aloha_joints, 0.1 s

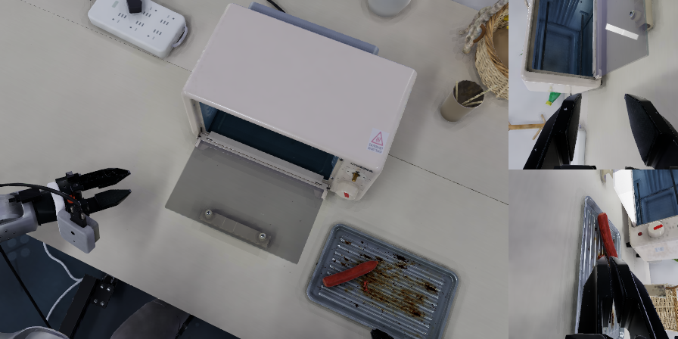R joints -10 -86 36 24 -33 -69 -31, 214 -213 51, 49 80 -35, 51 6 86, 3. L joints 26 60 25 -2 11 -49 -23, 240 229 99, 74 -58 -34, -44 -3 -90, 40. Camera 130 -51 822, 29 14 -95, 45 -89 0
[0.451, 1.043, 0.445, -0.041, 0.197, -0.852, -0.396, 0.49, -0.180, -1.499, 0.633, 0.410, -0.568, -1.204, -0.546, 0.03]

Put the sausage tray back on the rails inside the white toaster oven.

[0.451, 1.043, 0.445, -0.041, 0.197, -0.852, -0.396, 0.48, -0.227, -1.524, 0.745, 0.388, -0.331, -1.190, -0.319, 0.19]
